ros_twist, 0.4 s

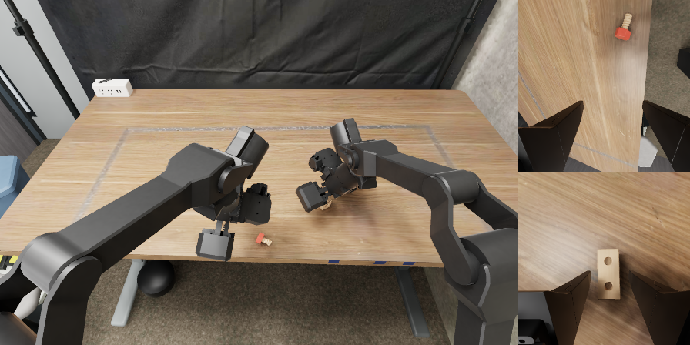R 475 -140 33, 36 20 -91, 46 -89 -1, 46. L 355 99 126, 38 11 -92, -92 16 -36, 70. Camera 21 18 620, 67 1 -74, -1 -100 -2

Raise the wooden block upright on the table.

right_twist: {linear: {x: 0.000, y: 0.003, z: -0.019}, angular: {x: 0.00, y: 0.00, z: 0.00}}
right_gripper: {position: 0.048}
left_twist: {linear: {x: 0.000, y: 0.000, z: 0.000}, angular: {x: 0.00, y: 0.00, z: 0.00}}
left_gripper: {position: 0.070}
